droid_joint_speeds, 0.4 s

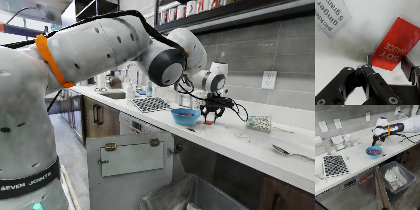R joints -17 65 34 -54 -22 128 -35, 842 47 13, 21 19 -96, -65 76 0, 50. Camera 14 -430 290, 63 74 -21, 77 -64 3

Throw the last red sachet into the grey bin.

[-0.12, 0.04, 0.14, -0.03, 0.05, 0.00, -0.44, 0.43]
